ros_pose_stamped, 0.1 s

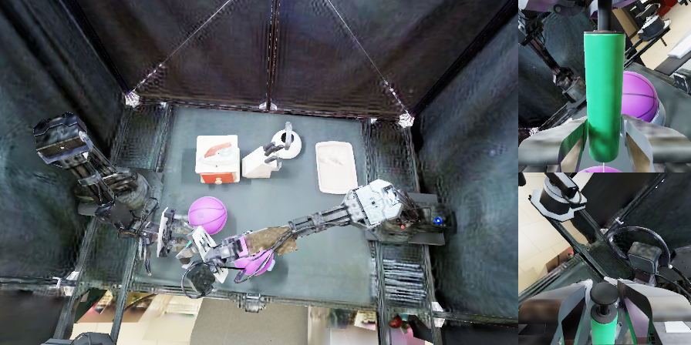R -235 190 260, -21 85 -48, 67 49 56, 25. L -164 180 178, -13 -99 -8, -75 15 -64, 24. Camera -296 0 1042, 39 1 -92, 8 -100 2
right_pose: {position: {x: -0.2348, y: 0.1901, z: 0.2604}, orientation: {x: -0.266, y: -0.818, z: -0.432, w: 0.271}}
right_gripper: {position: 0.0250}
left_pose: {position: {x: -0.1635, y: 0.1799, z: 0.1778}, orientation: {x: 0.266, y: -0.685, z: 0.595, w: 0.326}}
left_gripper: {position: 0.0244}

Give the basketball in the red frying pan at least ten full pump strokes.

right_pose: {position: {x: -0.2728, y: 0.1872, z: 0.3086}, orientation: {x: -0.251, y: -0.815, z: -0.440, w: 0.280}}
right_gripper: {position: 0.0000}
left_pose: {position: {x: -0.1567, y: 0.1808, z: 0.1737}, orientation: {x: 0.271, y: -0.687, z: 0.594, w: 0.320}}
left_gripper: {position: 0.0000}
